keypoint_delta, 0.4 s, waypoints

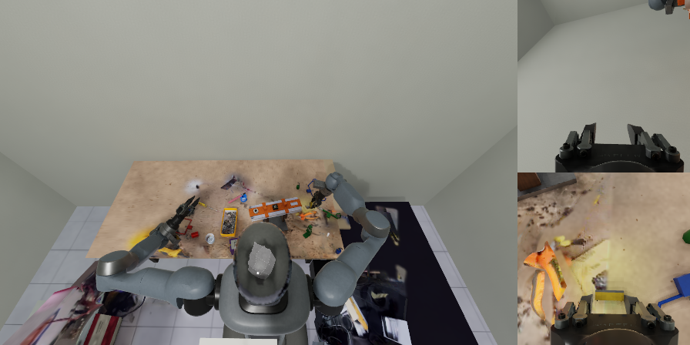R 314 1238 700, -26 97 4, 18 0 98, 43. L -363 963 595, 67 -44 60, 28 90 34, 45. Camera 1254, -2 78 62, 100 3 0

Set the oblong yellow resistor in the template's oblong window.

R499499501508500543492499458 L500500500501504501499496498
